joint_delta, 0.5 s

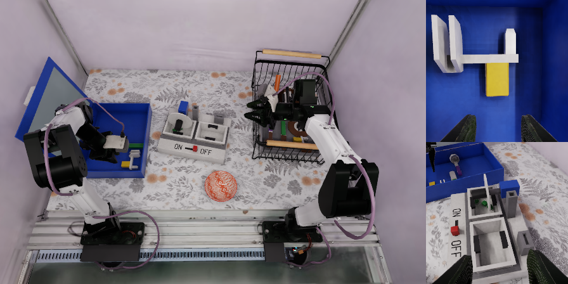R joints 3 84 65 -29 -57 -43, 349 -151 248, 33 85 -42, 93 -37 -1, 37. L joints 17 103 67 -66 17 108, 266 332 69, -9 -34 -94, -100 1 9, 33. Camera -165 8 937, 50 -4 -87, -2 -100 4

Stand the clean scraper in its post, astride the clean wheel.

R500500500500500500501 L495501494506503494499
